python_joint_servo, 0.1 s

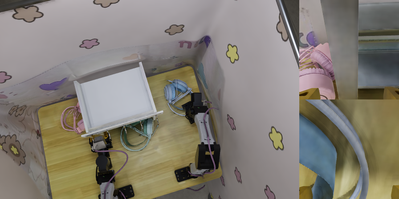R joints -16 104 69 -50 -5 63, 331 -312 44, 12 6 -99, -98 -18 -12, 65. L joints -8 64 20 31 -8 -2, 354 204 173, 98 1 -22, 1 -100 0, 52. Camera 230 -37 1442, 17 -5 -98, -29 -96 0
right.servo_j([-0.287, 1.810, 1.209, -0.875, -0.086, 1.106])
right.gripper.move(0.065)
left.servo_j([-0.141, 1.114, 0.355, 0.539, -0.147, -0.033])
left.gripper.move(0.052)

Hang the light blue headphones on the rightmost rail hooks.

right.servo_j([-0.286, 1.853, 1.153, -0.741, -0.085, 1.098])
right.gripper.move(0.064)
left.servo_j([-0.131, 1.126, 0.385, 0.550, -0.136, -0.027])
left.gripper.move(0.050)
